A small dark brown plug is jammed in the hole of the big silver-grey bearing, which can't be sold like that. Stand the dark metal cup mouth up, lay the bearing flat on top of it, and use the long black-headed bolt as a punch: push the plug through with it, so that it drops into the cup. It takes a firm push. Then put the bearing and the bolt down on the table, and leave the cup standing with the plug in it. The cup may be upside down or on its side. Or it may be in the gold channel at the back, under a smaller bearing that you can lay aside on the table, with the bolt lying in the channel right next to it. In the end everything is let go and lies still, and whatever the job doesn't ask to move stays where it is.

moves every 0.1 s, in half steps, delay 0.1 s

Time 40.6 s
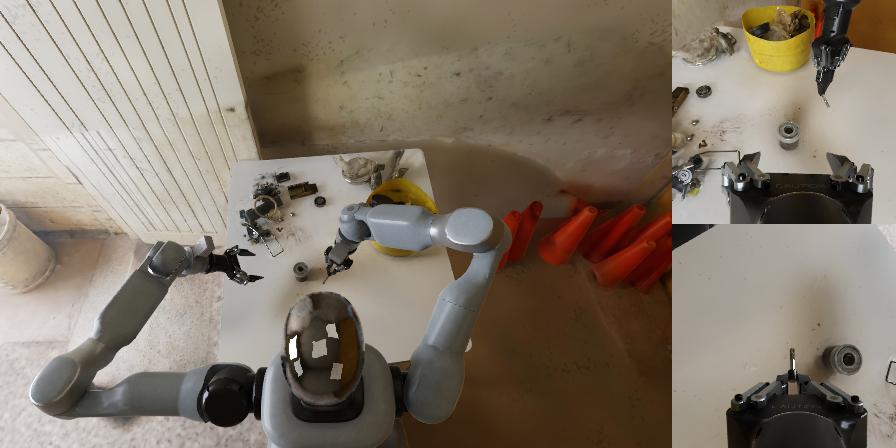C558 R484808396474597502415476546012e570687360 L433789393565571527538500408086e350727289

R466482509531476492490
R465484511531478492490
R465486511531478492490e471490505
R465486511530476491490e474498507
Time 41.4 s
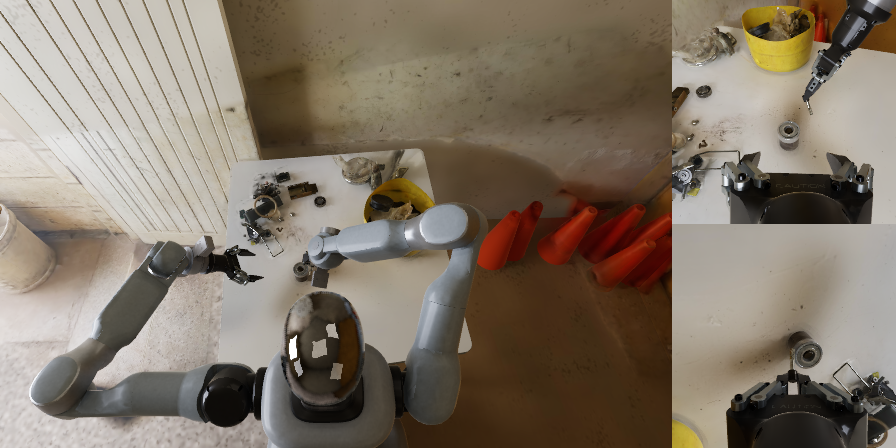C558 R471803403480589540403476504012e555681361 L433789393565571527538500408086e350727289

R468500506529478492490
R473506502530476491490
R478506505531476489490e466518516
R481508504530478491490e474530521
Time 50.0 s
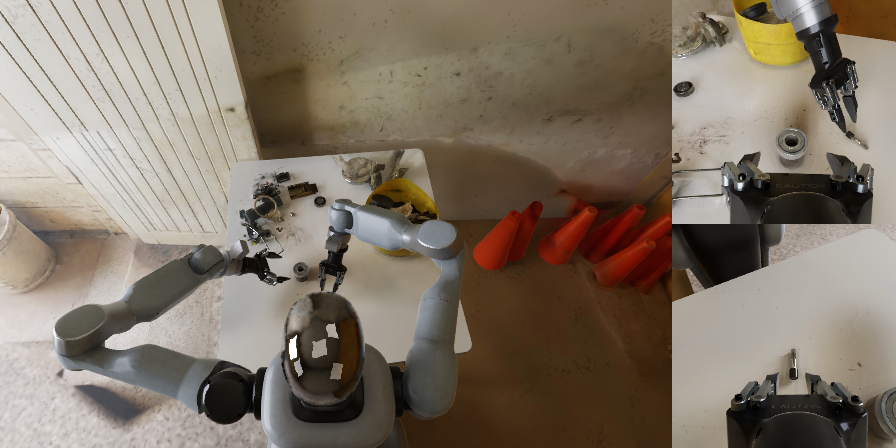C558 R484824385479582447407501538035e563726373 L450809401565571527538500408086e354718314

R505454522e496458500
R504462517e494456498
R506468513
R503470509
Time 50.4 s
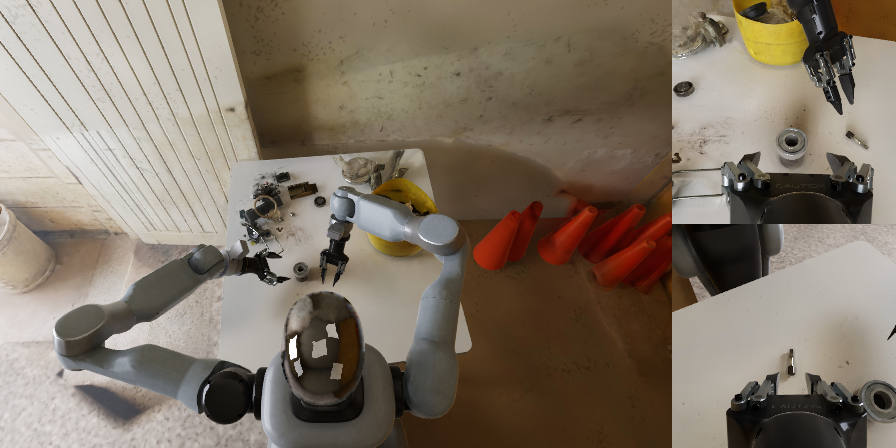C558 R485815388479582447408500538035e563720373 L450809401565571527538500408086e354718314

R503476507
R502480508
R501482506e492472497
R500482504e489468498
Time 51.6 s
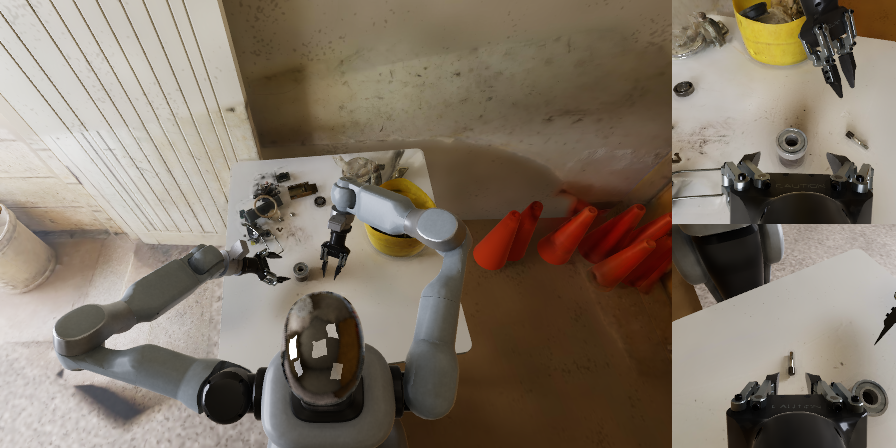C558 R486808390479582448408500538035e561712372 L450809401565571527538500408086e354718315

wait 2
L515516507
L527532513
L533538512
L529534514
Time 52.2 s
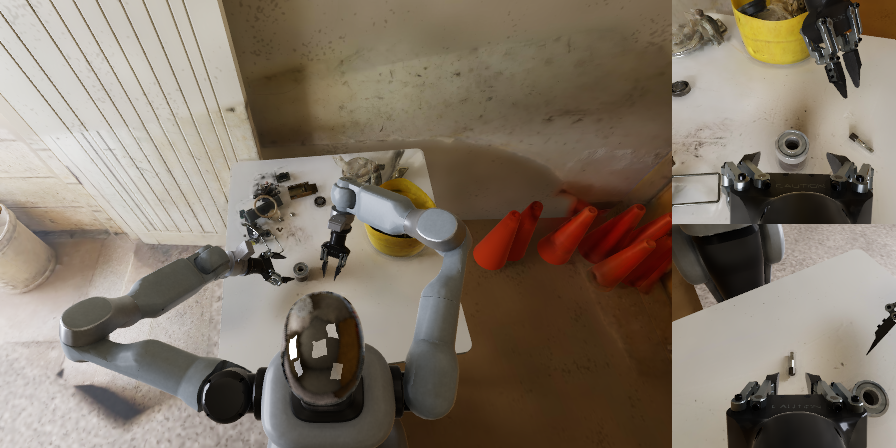C558 R486808390479582447408500538035e561712372 L455815403565571527539500408086e356718320

L527530513
L527528513
L516516508
L510510506
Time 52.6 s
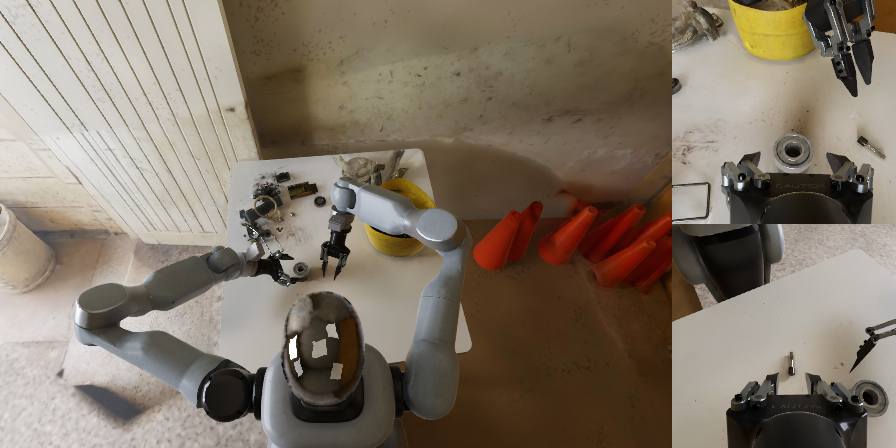C558 R486808390479582447408500538035e561712372 L460820405565571527538500408086e359719328

L512510508
L509508504500500500493
L503500502500500500493
L499498502500500500486
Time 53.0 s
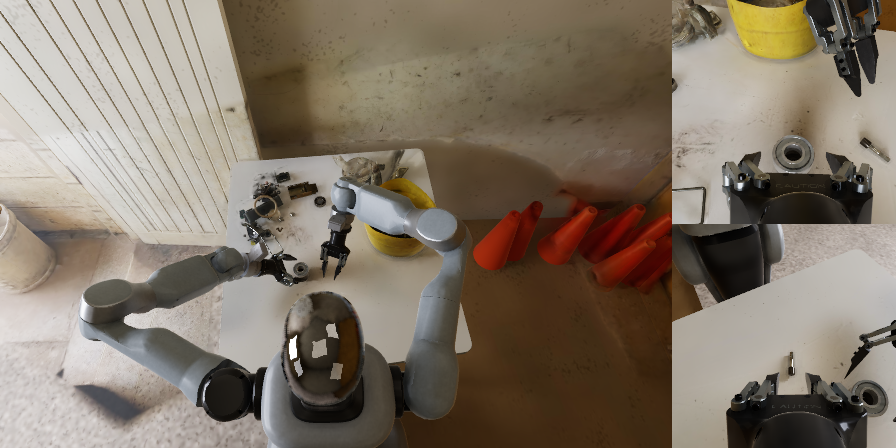C558 R486808390479582447408500538035e561712372 L461822406565571527538500408079e360720330

L499498502500500500486
L499498502500500500486
L500498500500500500486
L500498500500500500486
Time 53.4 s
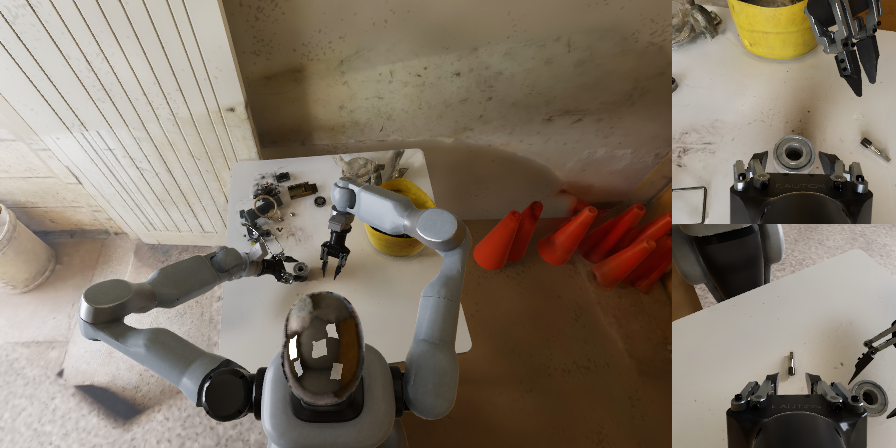C558 R486808390479582447408500538035e561712372 L461822406565571527538500408063e360720330

L500498500500500500486
L500498500500500500486
L500500500500500500486
L500500500500500500493
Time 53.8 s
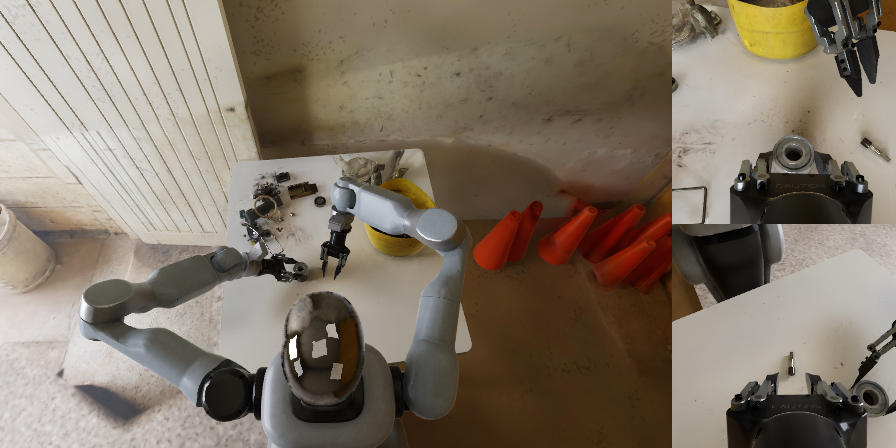C558 R486808390479582447408500538035e561712372 L461822406565571527538500408053e360719330

L500500500500500500493
L500492500500500500493
L500484500
L502470501
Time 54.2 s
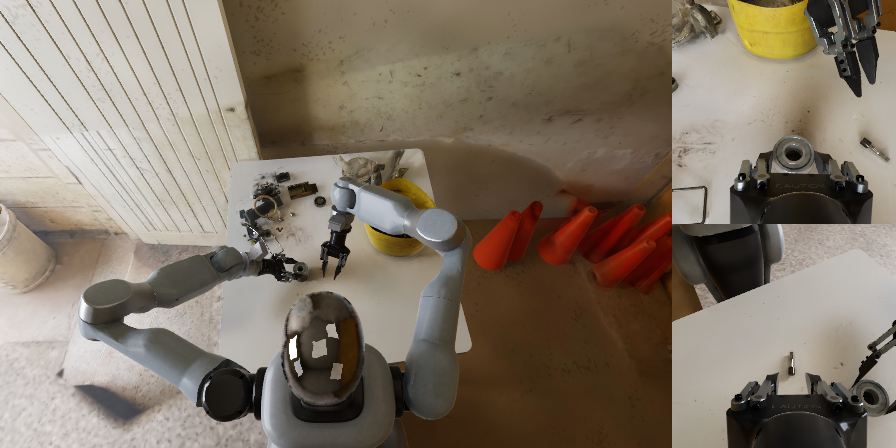C558 R486808390479582447408500538035e561712372 L461820406565571527538500408053e360719329

L502460501
L502472501
L503490499
hold
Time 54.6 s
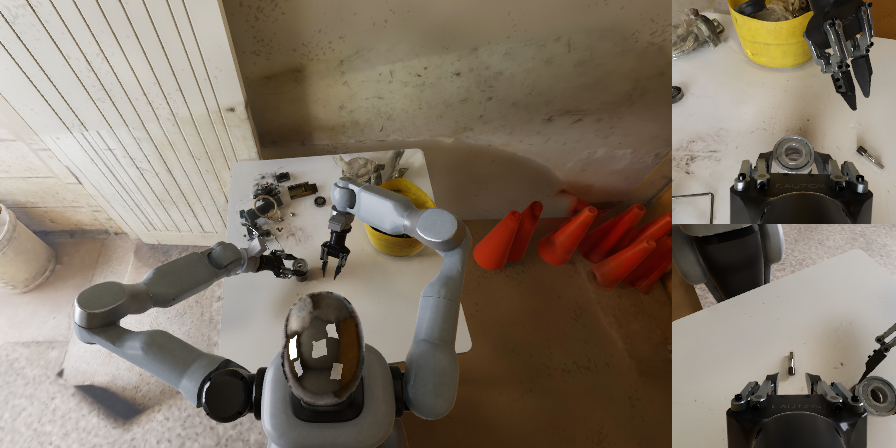C558 R486808390479582447408500538035e561712372 L461815406565571527538500408053e359718327

hold
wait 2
L473486497
L447472494
L444472498
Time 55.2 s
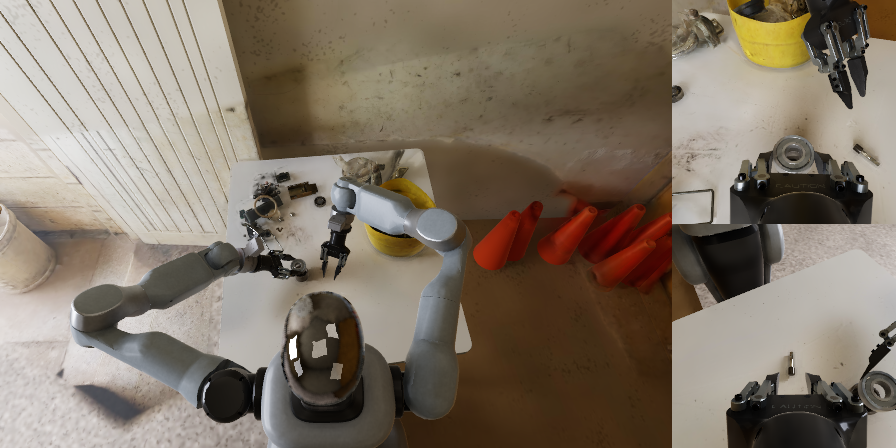C558 R486808390479582447408500538035e561712372 L455811405565571527538500408053e357718322

L444494495
L435512494
L449516498
L458520499
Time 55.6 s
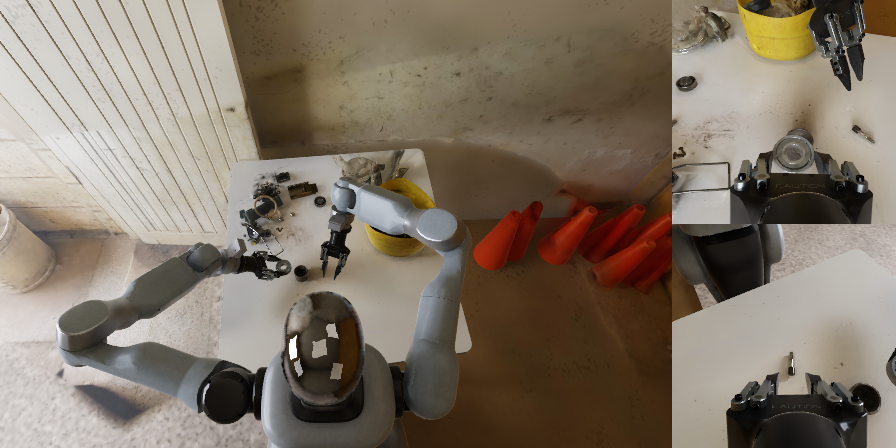C558 R486808390479582447408500538035e561712372 L445813404565571527538500408053e354719315

L456528495
L456542495
L468544498
L479540499
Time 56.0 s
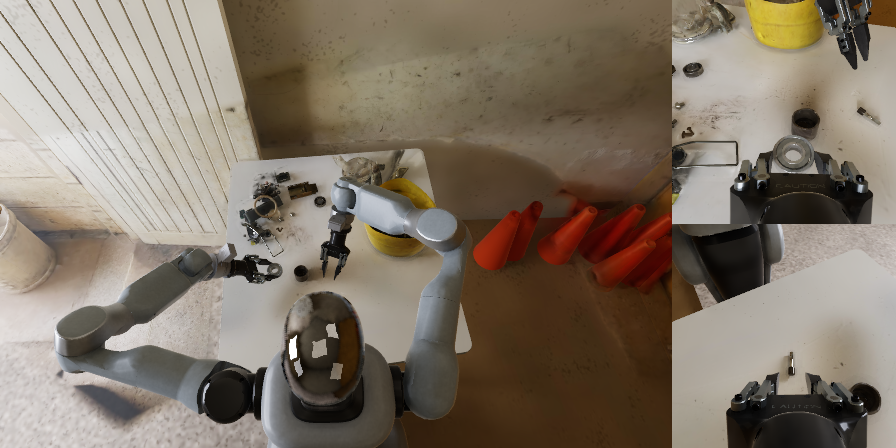C558 R486808390479582447408500538035e561712372 L438819403566570527539500408053e353720313

L486536500
L493522500
L496520500
L499522502
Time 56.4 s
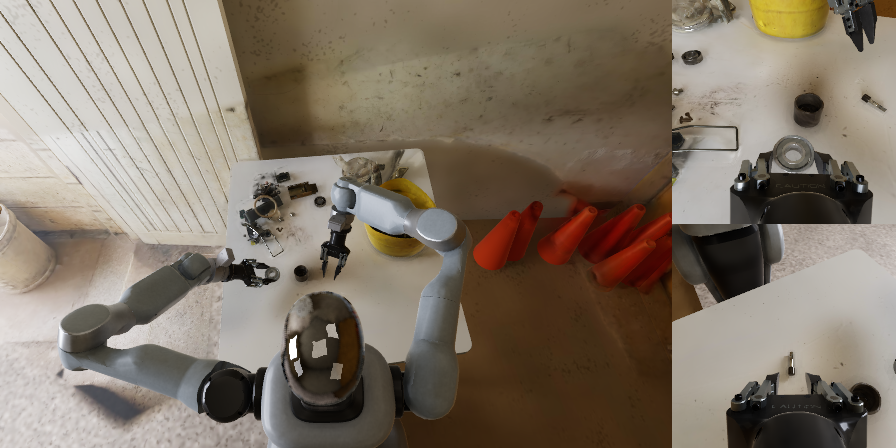C558 R486808390479582447408500538035e561712372 L437824403565571527539500408053e354721315

L498518499
L498514499
L500514500
L500518500
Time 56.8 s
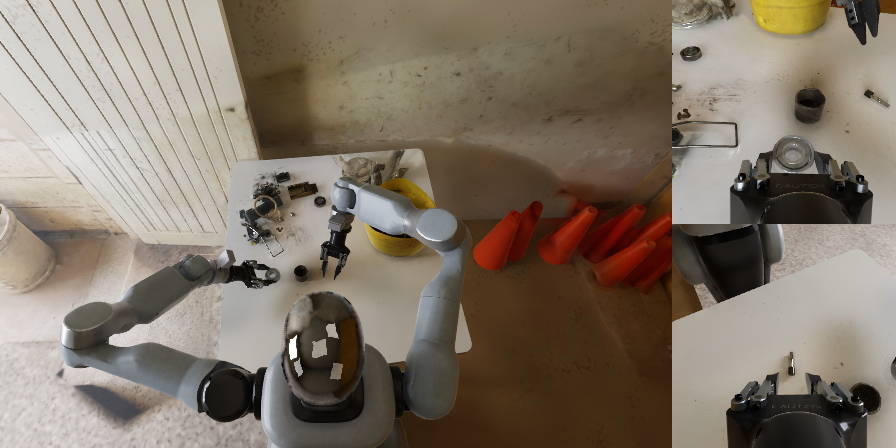C558 R486808390479582447408500538035e561712372 L436828403565571527539500408053e354722316

L500512500
L500512500
L500514500
L500514500
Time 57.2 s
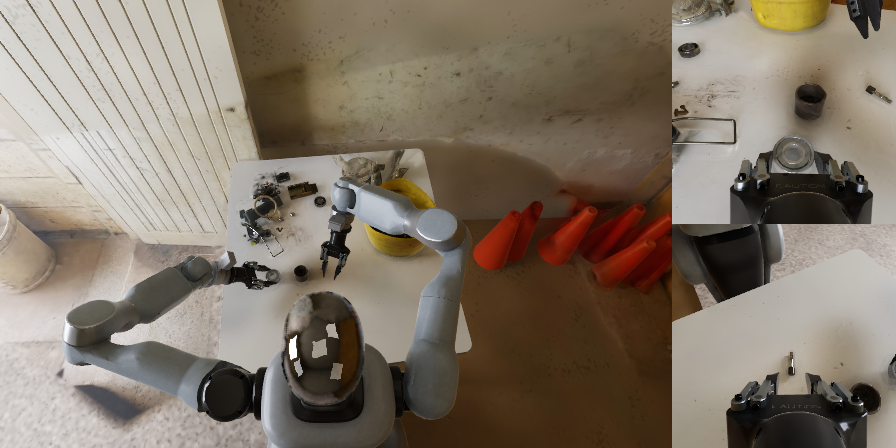C558 R486808390479582447408500538035e561712372 L436830403565571527539500408053e355722318

L500508500
hold
hold
hold
L500502500500500500524
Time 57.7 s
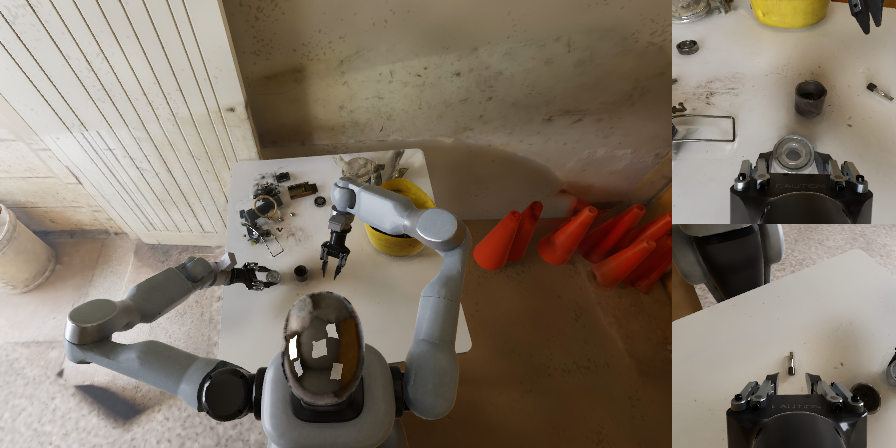C558 R486808390479582447408500538035e561712372 L436830403565571527539500408053e355722318

L500502500500500500524
L498502499500500500518
L498502499500500500506
hold
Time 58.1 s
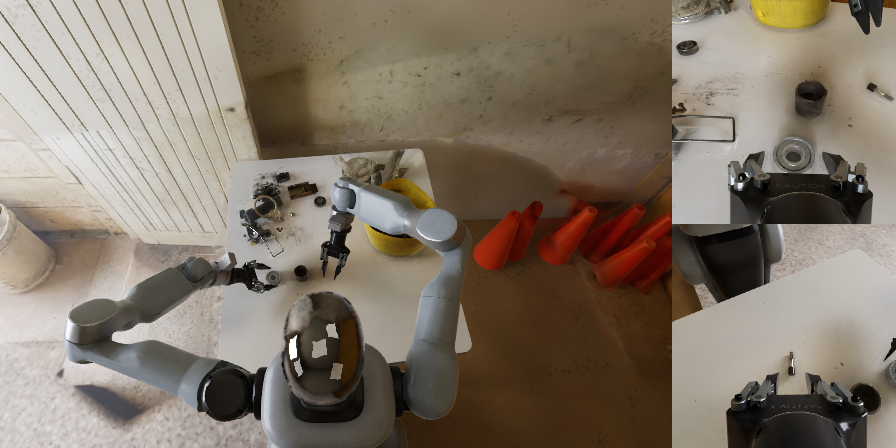C558 R486808390479582447408500538035e561712372 L437830403565571527539500408076e354722317

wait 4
L484478495
L470456488
L464438489
L466434486
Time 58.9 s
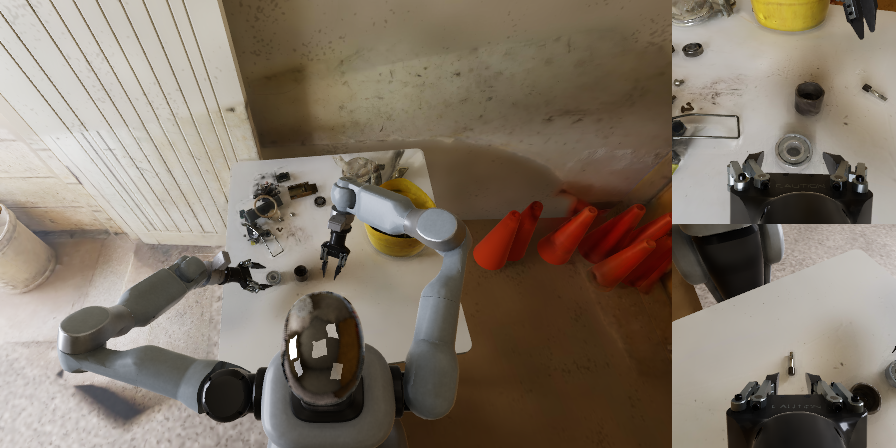C558 R486808390479582447408500538035e561712372 L431823401565571527538500408077e353722310

L470422488
L474412488
L489444495
L502482501
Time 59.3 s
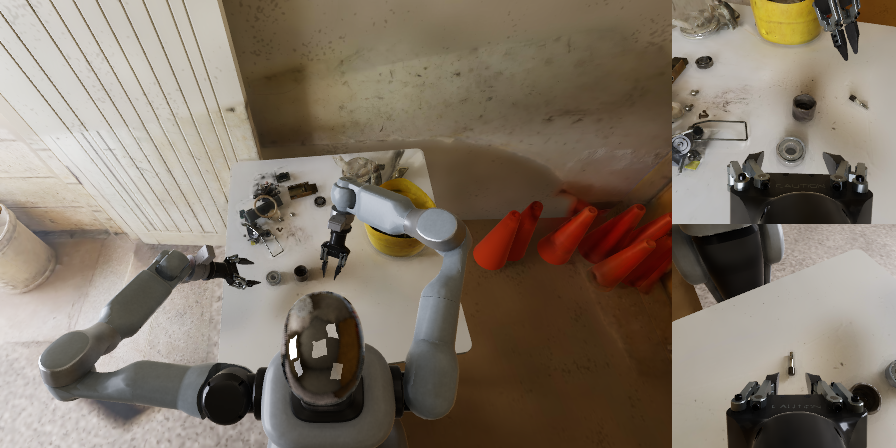C558 R486808390479582447408500538035e561712372 L425809399565571528539500408077e350723299

hold
hold
hold
hold
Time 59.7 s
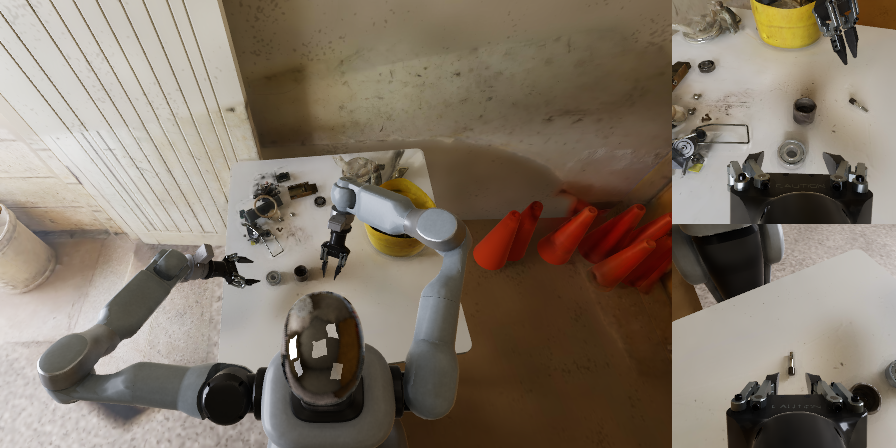C558 R486808390479582447408500538035e561712372 L426809399565571527539500408077e350723298

hold
hold
hold
hold
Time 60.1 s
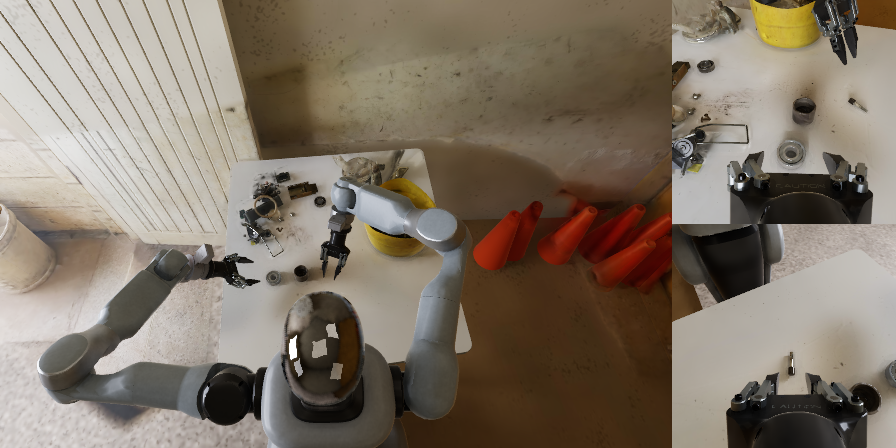C558 R486808390479582447408500538035e561712372 L426809398565571527539500408077e350723298

hold
hold
hold
hold
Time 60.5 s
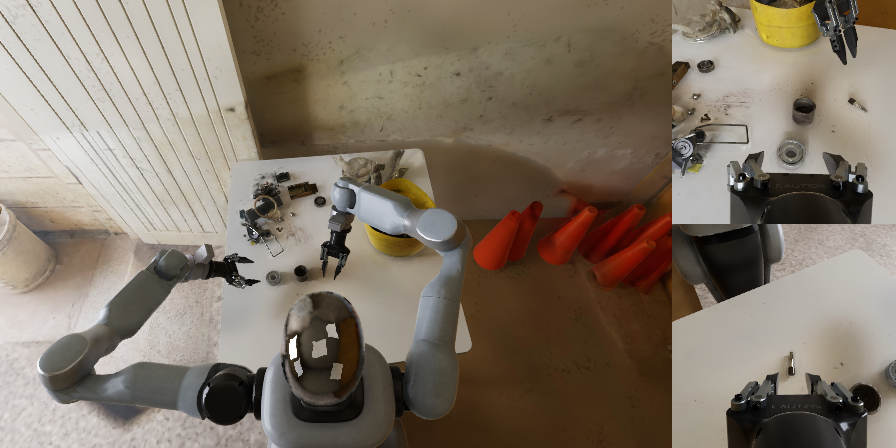C558 R486808390479582447408500538035e561712372 L426809398565571527539500408077e350723298

done
